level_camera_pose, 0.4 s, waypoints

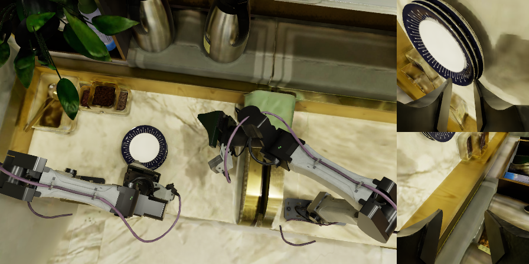R 22 897 251, -86 49 16, -46 -87 19, 58. L -196 1026 139, 13 79 59, -25 61 -75, 29. Camera 1087, 0 97 24, 100 0 0
R506724313414549516454413519058 L451756285513579559475561425029

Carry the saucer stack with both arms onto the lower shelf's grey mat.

R491733310413548504452413507058 L449753273516579559478561424030
